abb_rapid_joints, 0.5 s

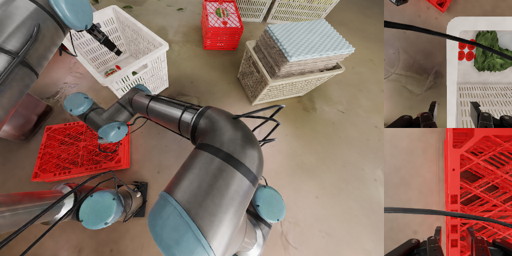R joints 143 -56 81 -119 -91 44, 324 347 93, 4 4 -100, -15 99 3, 39. L joints 80 -91 88 -105 -103 35, 558 274 406, 26 -28 -93, 73 69 0, 52. Camera 64 -2 756, 40 -4 -91, -3 -100 3
T_ROB_R: MoveAbsJ [143.0,-55.6,81.3,-118.9,-90.6,44.4], vmax, fine, tool0;
T_ROB_R: g_MoveTo 39.0;
T_ROB_L: MoveAbsJ [80.5,-91.4,88.2,-104.5,-103.1,34.9], vmax, fine, tool0;
T_ROB_L: g_MoveTo 51.9;

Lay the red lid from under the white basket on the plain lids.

T_ROB_R: MoveAbsJ [142.6,-58.0,80.8,-116.0,-90.6,44.0], vmax, fine, tool0;
T_ROB_R: g_MoveTo 37.8;
T_ROB_L: g_MoveTo 52.3;
